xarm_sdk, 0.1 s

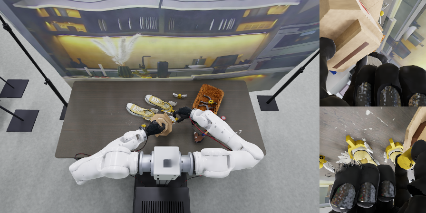R 361 -97 177, -41 63 -66, -91 -33 26, 16, tips 10 -144 199, 8 -164 192, 2 -128 109, 15 -127 98, 24 -125 89. L 313 27 176, 38 -30 -88, 50 -73 46, 41, tips -22 133 195, -12 180 190, -18 123 105, -6 123 92, 0 126 80. Camera -151 42 1347, 47 -2 -88, 0 -100 2
right.set_servo_cartesian([360.7, -97.2, 176.5, 158.6, 45.2, -85.9])
right.set_gripper_position(153)
right.move_thumb(9.6, -144.4, 198.8)
right.move_index(7.6, -163.6, 191.6)
right.move_middle(2.3, -128.5, 109.4)
right.move_ring(15.1, -127.0, 97.8)
right.move_little(24.4, -125.1, 89.4)
left.set_servo_cartesian([313.0, 27.3, 176.4, 152.1, -7.5, 38.4])
left.set_gripper_position(384)
left.move_thumb(-21.5, 133.3, 194.7)
left.move_index(-12.3, 179.7, 190.3)
left.move_middle(-18.1, 122.7, 104.8)
left.move_ring(-6.0, 122.8, 92.5)
left.move_little(-0.2, 125.9, 80.1)

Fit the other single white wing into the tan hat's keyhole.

right.set_servo_cartesian([360.9, -97.2, 176.4, 158.7, 45.2, -85.9])
right.set_gripper_position(0)
right.move_index(7.4, -164.1, 191.9)
right.move_little(24.3, -125.1, 89.4)
left.set_servo_cartesian([312.4, 11.0, 170.1, 151.0, -8.9, 36.6])
left.set_gripper_position(0)
left.move_thumb(-21.6, 133.2, 194.7)
left.move_index(-12.5, 180.0, 190.4)
left.move_ring(-6.1, 122.9, 92.4)
left.move_little(-0.3, 125.9, 80.1)
